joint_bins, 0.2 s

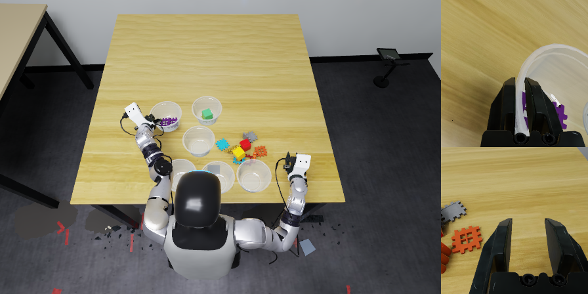R joints -11 -40 -36 -16 37 46 14, 330 -334 132, 96 -5 -27, -6 -100 -1, 29. L joints -92 16 78 49 43 44 -12, 491 270 122, 84 12 -53, 37 -84 40, 9. Camera -119 -49 1028, 46 1 -89, 4 -100 1

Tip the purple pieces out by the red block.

128 128 128 128 128 128 128 95 128 128 127 127 128 129 128 11
